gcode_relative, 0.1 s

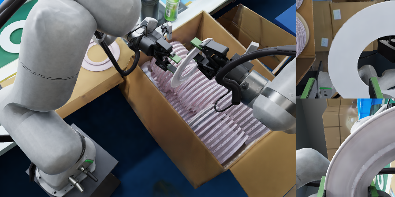R 447 148 315, 9 100 1, 0 1 -100, 49. L 453 191 167, -10 -99 2, 0 2 100, 69. Camera 35 -7 863, 33 26 -91, 62 -78 0

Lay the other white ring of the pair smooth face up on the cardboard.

T1 G91 G1 X0.0 Y0.0 Z0.0 A0.0 B0.0 C0.0 S9.7
T2 G91 G1 X-0.7 Y-10.9 Z0.1 A-0.4 B0.2 C-0.3 S70.0
